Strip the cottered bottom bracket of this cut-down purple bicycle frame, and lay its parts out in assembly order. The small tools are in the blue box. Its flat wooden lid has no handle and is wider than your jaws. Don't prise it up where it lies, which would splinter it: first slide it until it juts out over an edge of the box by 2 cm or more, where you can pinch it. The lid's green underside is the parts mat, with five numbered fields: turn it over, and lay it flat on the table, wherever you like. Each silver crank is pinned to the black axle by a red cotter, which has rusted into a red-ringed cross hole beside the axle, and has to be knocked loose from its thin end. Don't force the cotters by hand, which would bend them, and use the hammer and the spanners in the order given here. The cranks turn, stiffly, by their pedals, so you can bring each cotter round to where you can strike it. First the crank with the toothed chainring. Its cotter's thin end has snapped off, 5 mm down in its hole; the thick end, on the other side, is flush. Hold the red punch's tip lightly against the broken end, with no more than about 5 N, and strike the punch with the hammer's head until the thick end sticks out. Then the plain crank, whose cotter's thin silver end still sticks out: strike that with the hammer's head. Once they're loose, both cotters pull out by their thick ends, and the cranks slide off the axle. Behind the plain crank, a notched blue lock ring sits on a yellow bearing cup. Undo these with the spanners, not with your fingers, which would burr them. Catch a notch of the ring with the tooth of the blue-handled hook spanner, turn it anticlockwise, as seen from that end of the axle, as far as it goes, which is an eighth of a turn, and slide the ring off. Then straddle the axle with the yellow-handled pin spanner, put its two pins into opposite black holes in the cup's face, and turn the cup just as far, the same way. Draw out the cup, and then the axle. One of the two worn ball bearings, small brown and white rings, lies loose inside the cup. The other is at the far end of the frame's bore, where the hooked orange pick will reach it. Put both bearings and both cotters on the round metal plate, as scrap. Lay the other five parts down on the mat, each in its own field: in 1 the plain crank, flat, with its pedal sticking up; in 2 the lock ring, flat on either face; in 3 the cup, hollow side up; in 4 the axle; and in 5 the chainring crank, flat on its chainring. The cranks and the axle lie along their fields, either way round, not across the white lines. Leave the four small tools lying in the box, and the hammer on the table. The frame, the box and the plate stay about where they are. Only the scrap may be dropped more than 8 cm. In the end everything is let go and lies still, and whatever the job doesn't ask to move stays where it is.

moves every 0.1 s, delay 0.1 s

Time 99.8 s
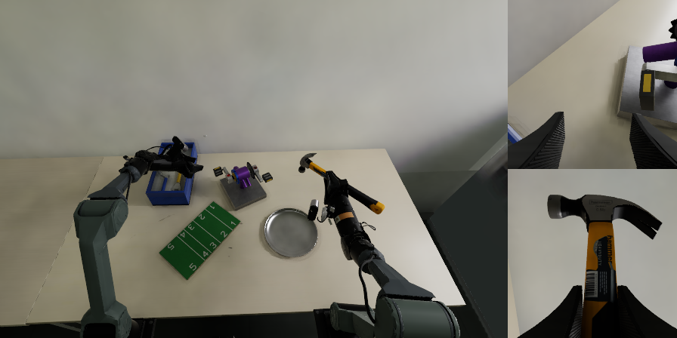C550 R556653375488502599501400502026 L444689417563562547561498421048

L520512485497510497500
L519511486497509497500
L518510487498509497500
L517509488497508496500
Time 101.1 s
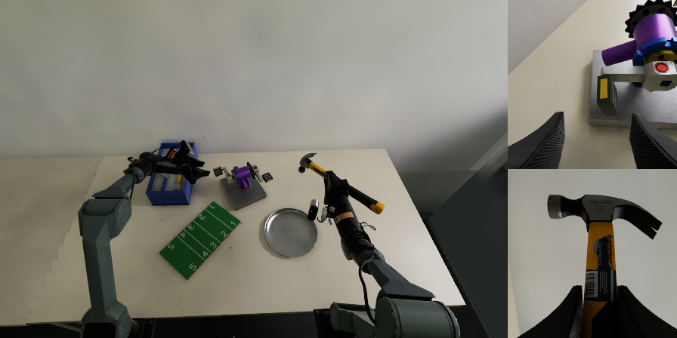C550 R556653375488502599501400502026 L452691412572559537547497412048

L507506495497502498500
L504503497
L502501499
hold
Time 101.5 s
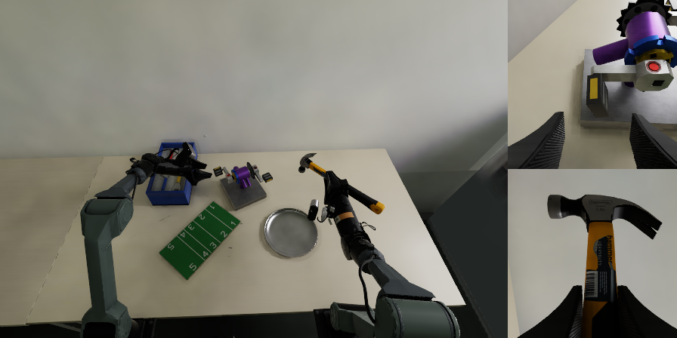C550 R556653375488502599501400502026 L454692411574559534545495411048

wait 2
L508506504498500499500
L514510506497500498500
L515512506496500498500
L514511505497500498500
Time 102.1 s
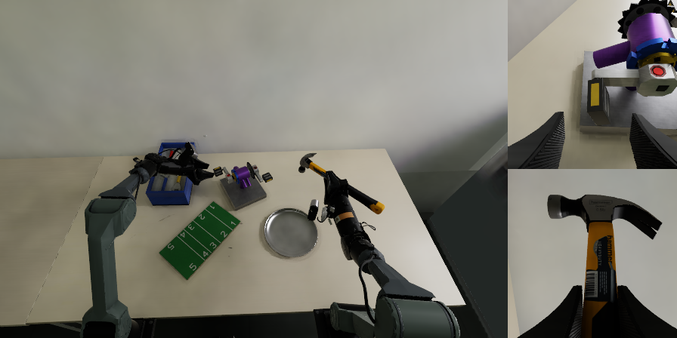C550 R556653375488502599501400502026 L457694412575558533545493411048

L512509505
L509507505
L507505504
L505504505
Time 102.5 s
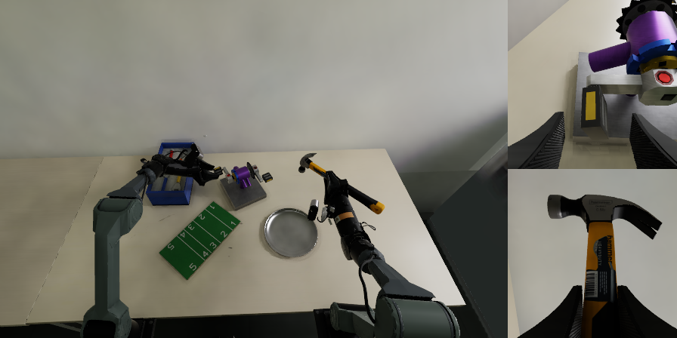C550 R556653375488502599501400502026 L461697413576558531543490410048

L505504505
L505504506
L504504506
L503504506
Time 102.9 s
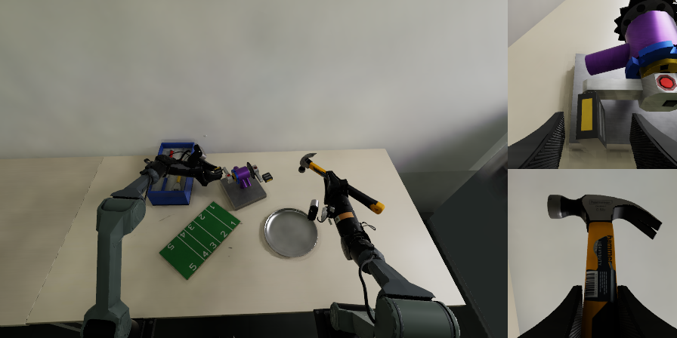C550 R556653375488502599501400502026 L463699414576557530543490410048

L501502506501497501500
L499501505501497501500
L498500505501497501500
L498500504
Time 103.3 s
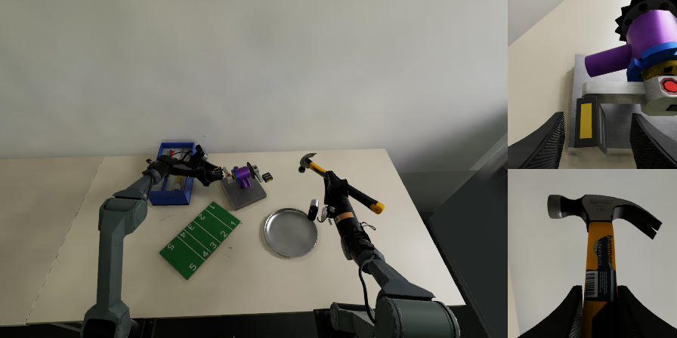C550 R556653375488502599501400502026 L464700414576558530543490410048

L498500504
L497500504
L498500503
L498500501
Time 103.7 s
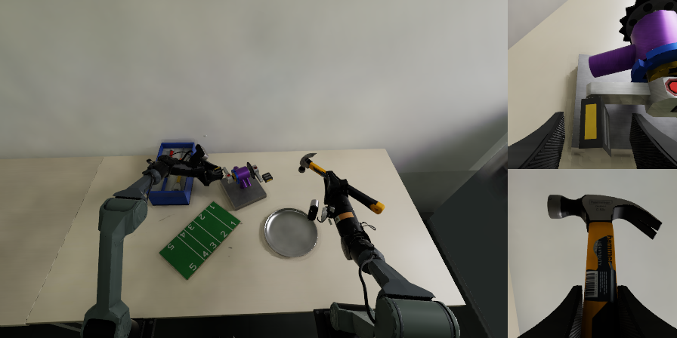C550 R556653375488502599501400502026 L464700415575558532545491411048

L499500501
hold
L499500500500500500460
L499500499500500500460
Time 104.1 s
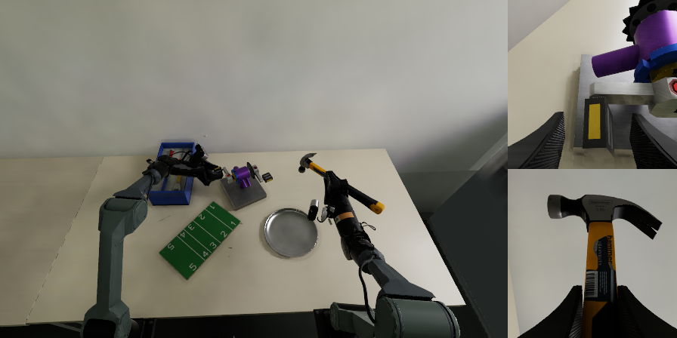C550 R556653375488502599501400502026 L464700415575558532545491411034

L500500499500500500467
L500500500500500500486
L499499500500500500488
L499499500500500500488
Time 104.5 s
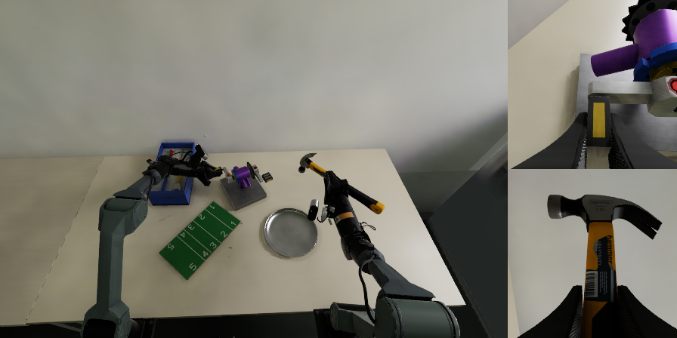C550 R556653375488502599501400502026 L464700415575558532545491411013

L499499500500500500488
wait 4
L500493500
L500487499
L501481498
L501477497
L503474493
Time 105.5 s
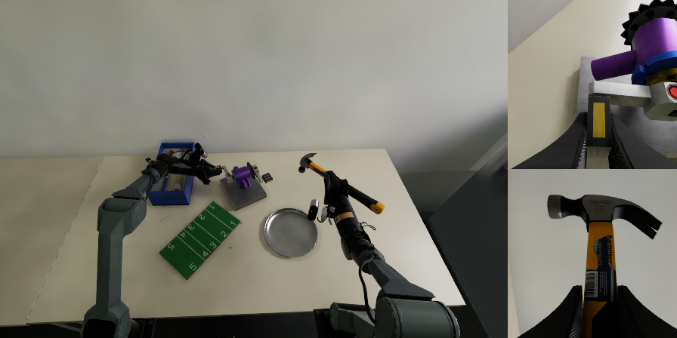C550 R556653375488502599501400502026 L464697415575558532546490412013

L505471490
L507468486
L509467482502502499490
L511471478501503499490
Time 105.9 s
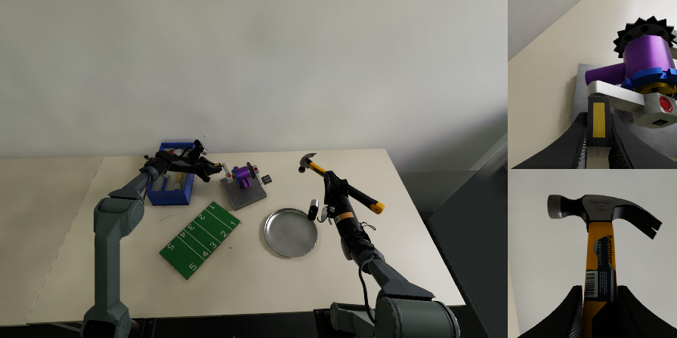C550 R556653375488502599501400502026 L464691413574559533547490412013

L513476475
L514482473
L515486470
L516493469500503499490
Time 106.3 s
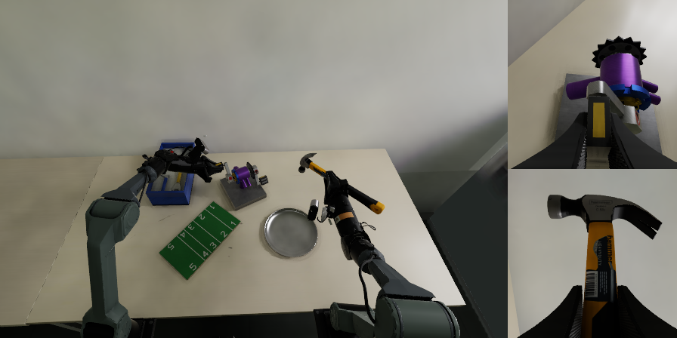C550 R556653375488502599501400502026 L468685407574558534548492412013

L516497468499503499490
L516503468499503499490
L517508468498503499490
L516514470498503499490
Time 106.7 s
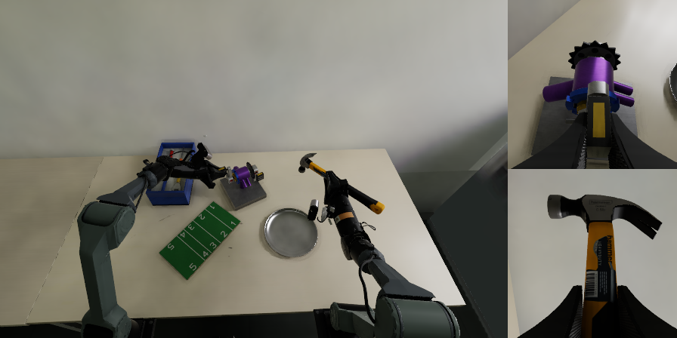C550 R556653375488502599501400502026 L472683399574557536548494412013

L515518472497503499490
L512517477496503500490
L511519479495503500490
L510522481495503500490
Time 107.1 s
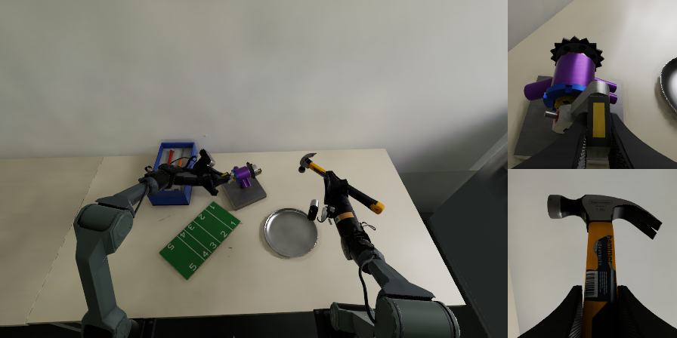C550 R556653375488502599501400502026 L474684395574556537548495412013

L510523482495503500490
L509524483495503500490
L508522485496503501490
L508523487496502501490
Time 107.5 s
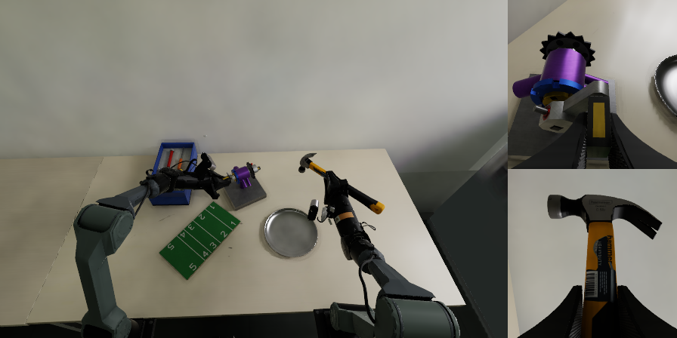C550 R556653375488502599501400502026 L475686393575556536547494412013

L508524487496502502490
L508526486495502502490
L508528486495502502490
L507526488495502501490
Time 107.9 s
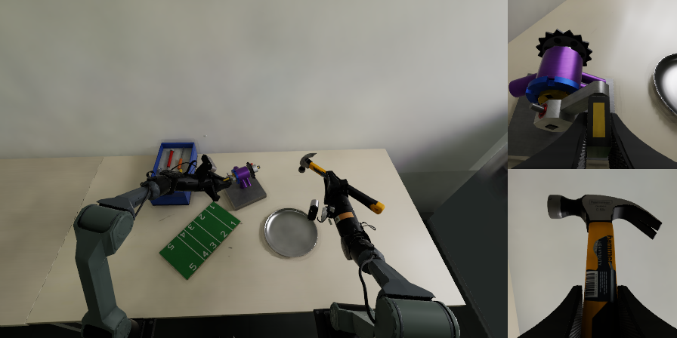C550 R556653375488502599501400502026 L476688391575555536547495412013

L506524489495502502490
L506523490494502502490
L506522490494502502490
L506522491494502502490
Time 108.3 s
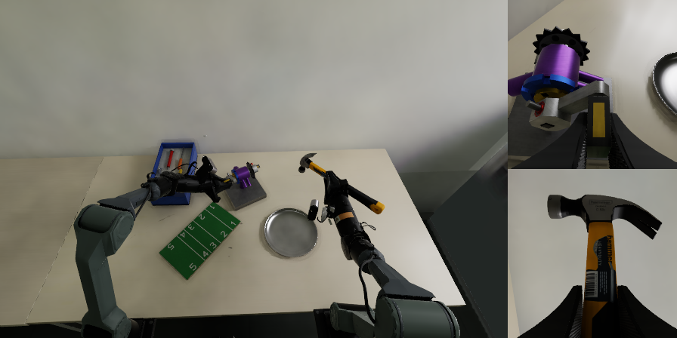C550 R556653375488502599501400502026 L476688391575555536546495412013

L506522491494502502490
L505521491495502502490
L505520492495502502490
L505520492496502502490
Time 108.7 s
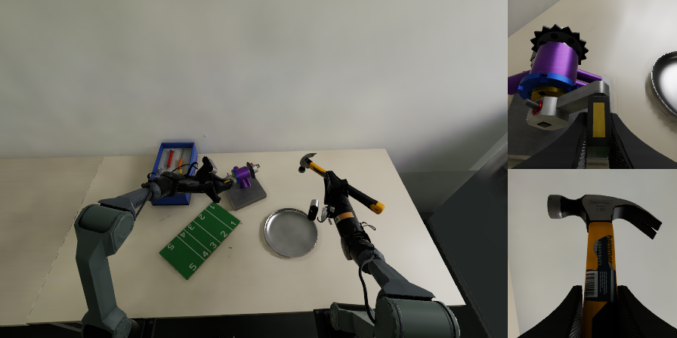C550 R556653375488502599501400502026 L476689391575555536546494412013

L504519492496501501490
L504519493496501501490
L504518493496501502490
L503517494496501502490
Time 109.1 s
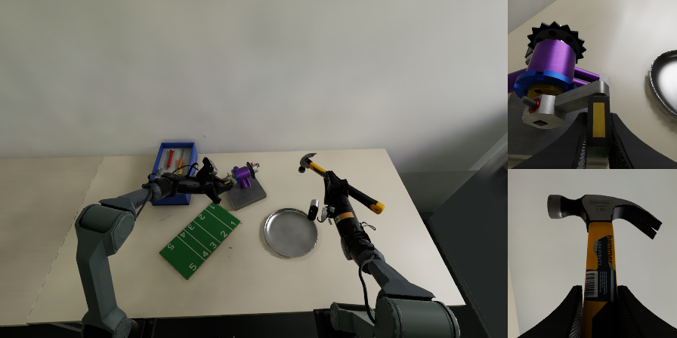C550 R556653375488502599501400502026 L477689390575555535546494412013

L503516495496501502490
L503514496497501502490
L502511497
L501510498
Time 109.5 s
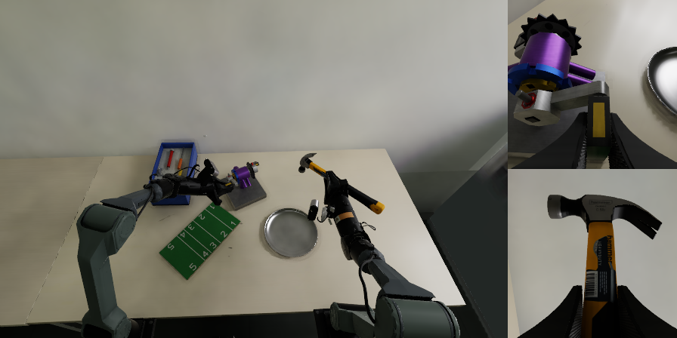C550 R556653375488502599501400502026 L477691389575556534546492412013

L501509498
L501509498
L501512497
L502514496
L502517495
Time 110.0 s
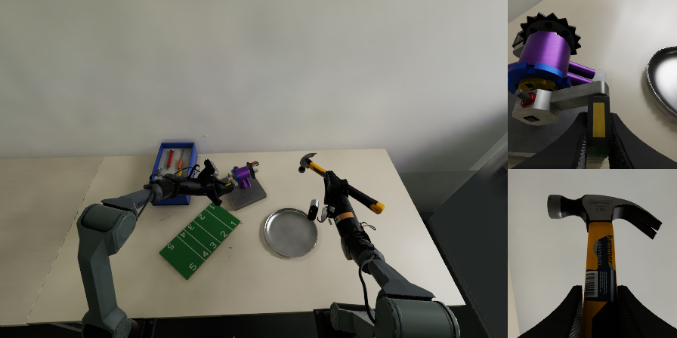C550 R556653375488502599501400502026 L477692389575557533546491411013

L502517495
L502514496
L502512497
L501509497
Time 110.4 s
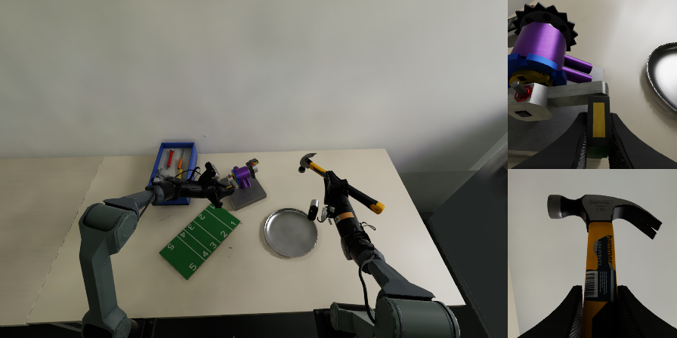C550 R556653375488502599501400502026 L478694388575557533546492411013

L501508498
L501508498
L501508498
L501507498
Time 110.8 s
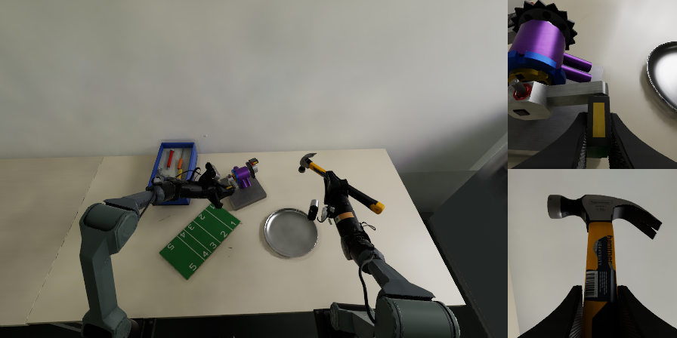C550 R556653375488502599501400502026 L478695388575557533546491411013

L500505498
L500502499
hold
hold
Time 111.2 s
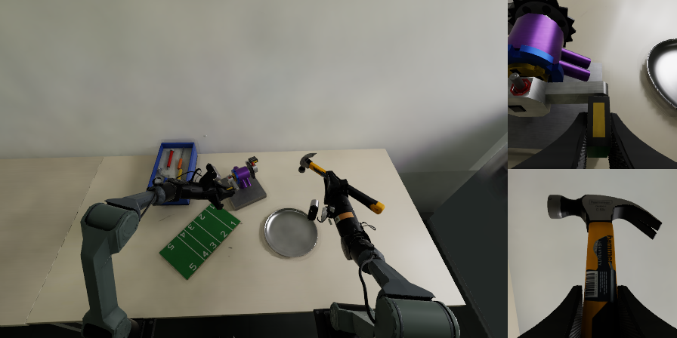C550 R556653375488502599501400502026 L478696388575558533546491412013

R486503506499497500490
R472505511499494500490
R462506515499492500490
R473503511500495499490
R473502512500495499490
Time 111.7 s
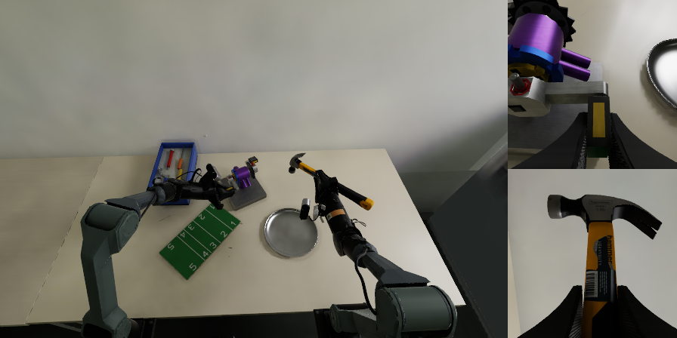C550 R546656379480504598501400504026 L478696388575558533546491412013

R469502514500494499490
R463503516500493500490
R459503516500492499490
R459503516500492499490
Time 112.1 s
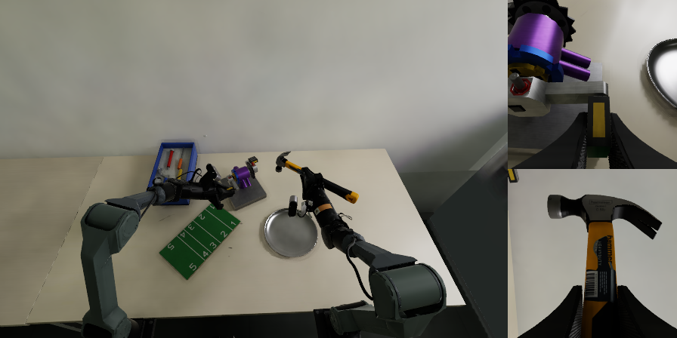C550 R535658383474506596500400506026 L478696388575558533546491412013

R459503515500492499490
R459504515500492499490
R459504515500492499490
R459503515500492499490
